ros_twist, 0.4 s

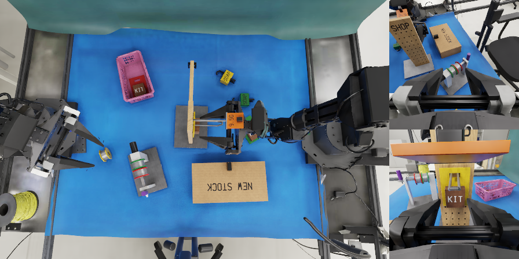R -2 -47 127, 0 100 3, 100 0 -1, 50. L -94 213 248, -31 -84 -44, -94 35 1, 43. Camera -132 -15 771, 19 0 -98, 2 -100 1

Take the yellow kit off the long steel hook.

right_twist: {linear: {x: 0.000, y: 0.025, z: 0.001}, angular: {x: 0.00, y: 0.00, z: 0.00}}
right_gripper: {position: 0.050}
left_twist: {linear: {x: 0.000, y: 0.000, z: 0.000}, angular: {x: 0.00, y: 0.00, z: 0.00}}
left_gripper: {position: 0.043}
